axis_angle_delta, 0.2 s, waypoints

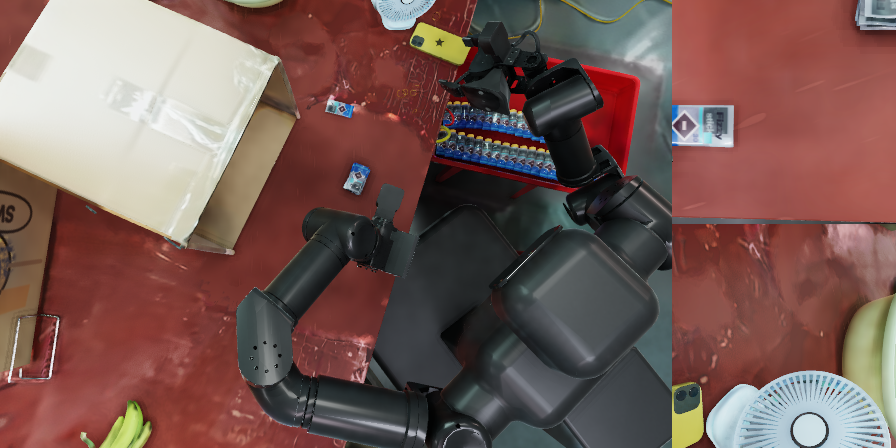R 461 -337 131, 78 21 -59, 27 -96 2, 105. L 279 92 70, 1 -1 -100, -90 -44 0, 45. Camera 298 182 1181, 7 -7 -100, -70 -71 0

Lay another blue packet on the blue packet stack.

left position: -1.4 0.8 -1.1; rotation: 0.38 0.80 -0.46 0.5; gripper: 4.6
